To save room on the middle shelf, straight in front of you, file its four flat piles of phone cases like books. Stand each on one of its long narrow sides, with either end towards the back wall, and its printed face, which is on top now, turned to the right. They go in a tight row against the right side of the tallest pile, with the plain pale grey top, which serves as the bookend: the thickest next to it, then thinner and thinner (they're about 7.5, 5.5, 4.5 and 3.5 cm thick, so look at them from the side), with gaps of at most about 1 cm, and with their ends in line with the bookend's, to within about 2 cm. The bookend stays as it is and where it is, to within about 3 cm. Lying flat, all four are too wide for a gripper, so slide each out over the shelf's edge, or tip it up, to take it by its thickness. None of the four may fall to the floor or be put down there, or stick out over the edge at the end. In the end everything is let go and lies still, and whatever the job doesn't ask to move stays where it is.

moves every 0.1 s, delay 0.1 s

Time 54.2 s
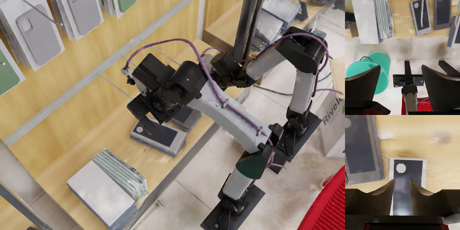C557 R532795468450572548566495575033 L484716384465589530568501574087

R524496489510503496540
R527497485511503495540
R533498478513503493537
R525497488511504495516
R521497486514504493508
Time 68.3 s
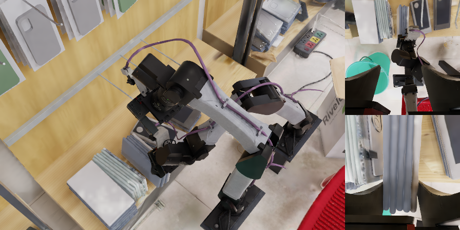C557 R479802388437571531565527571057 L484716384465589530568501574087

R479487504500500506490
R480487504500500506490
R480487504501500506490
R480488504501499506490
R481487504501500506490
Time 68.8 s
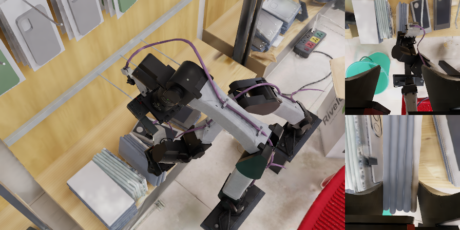C557 R476804390436571530565529570057 L484716384465589530568501574087

R483486503501500506490
R485484501501500506490
R486484500501500506490
R487484500501500505490
R487484500501500505490
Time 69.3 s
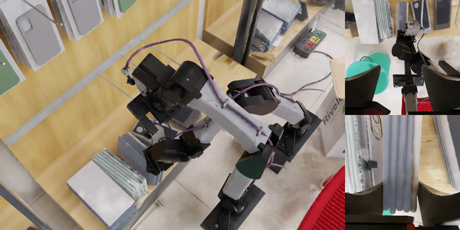C557 R474804390435571529565530570057 L484716384465589530568501574087

R487484500501500505490
R487484501502500505490
R487484501502500505490
R489486501502500505490
R491488502501501504490
R491488502501501504490
R492488502501501504490
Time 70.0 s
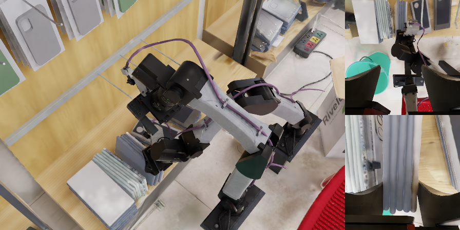C557 R473803390434570529564530571057 L484716384465589530568501574087

R492488502501501504490
R492489502501501504490
R492489502501501504490
R492489502501501504490
R492489502501501504490
R492489502501501504490
R493490502502501503490
R494491502502501502490
R496492502
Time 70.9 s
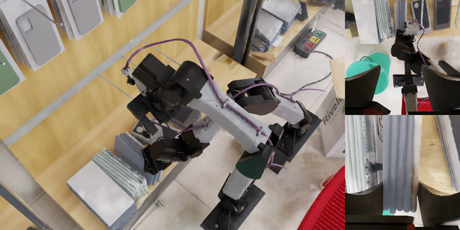C557 R472802390433568529563531571057 L484716384465589530568501574087

R498495501
R499496501
R499496501
R499496501
R499496501
R499496501
R499496501
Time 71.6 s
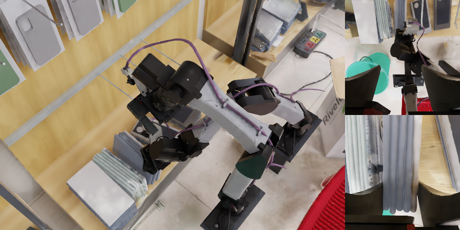C557 R471801390433568530563531571057 L484716384465589530568501574087

R499497500
R500497500
R500497500
R500498500
R500498500
R500498499
R500498499
R500498500
R500498499
R500498499
R496502495499499501490
R493506491498498502490
R493507492
R496511490
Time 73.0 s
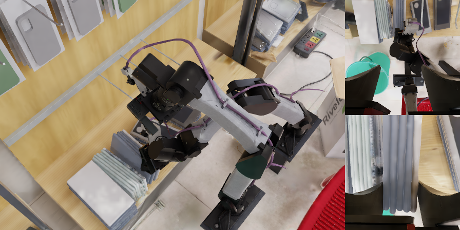C557 R469800390431566530563533571057 L484716384465589530568501574087

R497512487
R498509488
R499508489
R499508487
R499509485
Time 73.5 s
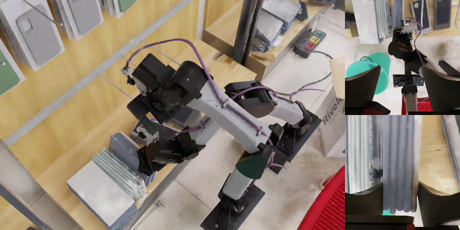C557 R467802389431566530563533571057 L484716384465589530568501574087

R500509484
R501509483
R500509484
R501508486
R502507487
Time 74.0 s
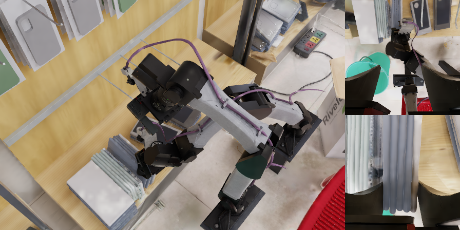C557 R466803387431566531563532571057 L484716384465589530568501574087

R502506488
R502505488
R502505488
R502505488
R502505488
R502505488
R502505489
R502503491
R501501494
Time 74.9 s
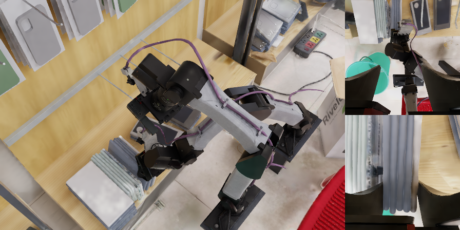C557 R466805385432566531563532571057 L484716384465589530568501574087

R500500496
R500500498
R499500498
R500500498
R500500498
R500500498
R499500498
R500500498
R500500498
R500500497
R500500498
R500500498498498500490
R500500498498497499490
R500500498498496499490
R500500499499496499490
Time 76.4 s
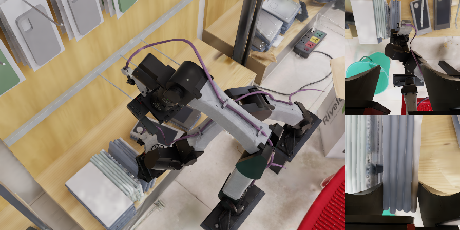C557 R467805384432567529562533571057 L484716384465589530568501574087

R500500500499496499490
R500500501499497499490
R501503502
R501506502
R502507503
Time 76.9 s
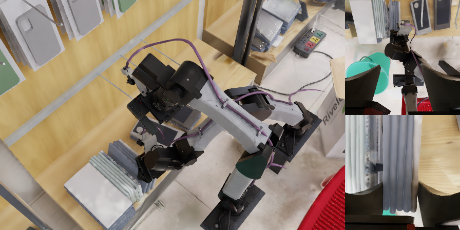C557 R466805383431567527561534571057 L484716384465589530568501574087

R503507504
R504506505501498498514
R505506505501498498509
R505505506501498498507
R508506508502499497500
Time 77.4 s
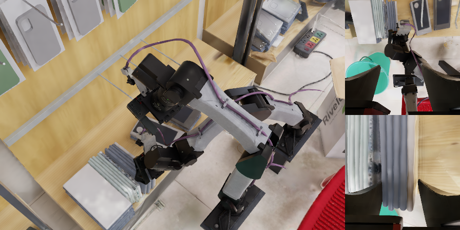C557 R465805382429566526560537571066 L484716384465589530568501574087

R514500504502499496500
R520493501502499496500
R528484496502499497500
R534476491502499497500
R537472493503498499500
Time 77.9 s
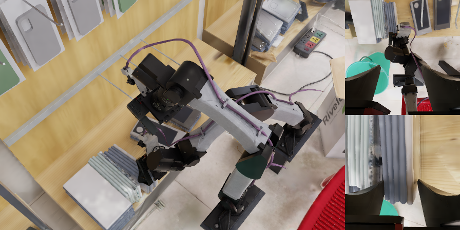C557 R469803380430567525559535572065 L484716384465589530568501574087

R538472498504496501500
R544484510507491501467
R547496519510487501467
R541505522511488498483
R539512528512486496500
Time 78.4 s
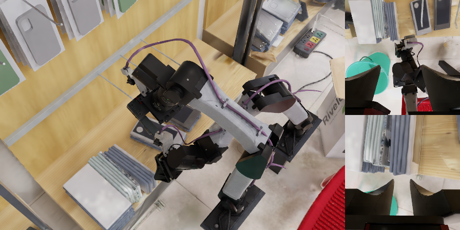C557 R481793377424561520550537578033 L484716384465589530568501574087

R537512533512484498500
R538511536512484497500
R535511544512485497500
R533510546511484497500
R533510545510483497500
